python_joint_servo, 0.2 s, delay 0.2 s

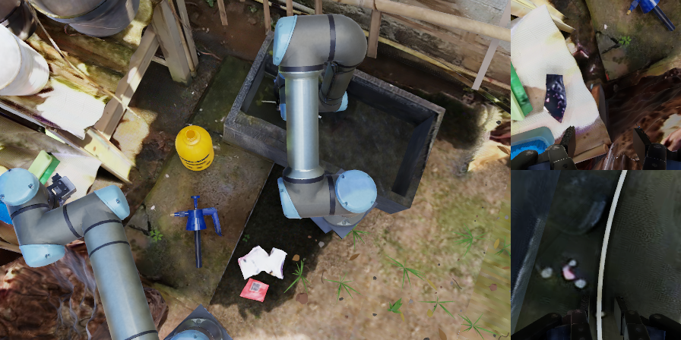R joints 50 -31 123 -184 -86 -79, 447 -483 36, 6 4 -100, -63 78 -1, 30. L joints 71 -93 106 -103 -80 -108, 490 328 538, 4 18 -98, -100 1 -4, 64. Camera 23 51 1727, 17 -16 -97, -69 -72 0
right.servo_j([0.872, -0.549, 2.146, -3.207, -1.500, -1.371])
right.gripper.move(0.030)
left.servo_j([1.241, -1.622, 1.854, -1.799, -1.389, -1.889])
left.gripper.move(0.064)

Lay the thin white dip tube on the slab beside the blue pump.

right.servo_j([0.872, -0.554, 2.148, -3.205, -1.500, -1.371])
right.gripper.move(0.015)
